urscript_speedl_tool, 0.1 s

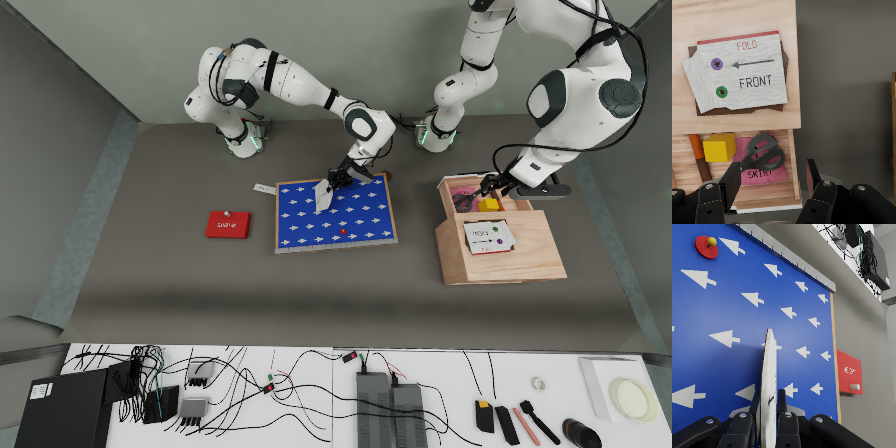R -60 852 456, -63 65 -43, -69 -72 -6, 16. L 468 657 328, 0 100 0, -100 0 1, 59. Camera 1054, -4 94 33, 100 4 0

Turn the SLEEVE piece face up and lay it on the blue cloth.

speedl(in_tool([-0.006, 0.003, 0.002, 0.02, -0.03, 0.01]), a=5) # right
rq_move(162) # right
speedl(in_tool([0.000, 0.000, 0.000, 0.00, 0.00, 0.00]), a=5) # left
rq_move(87) # left
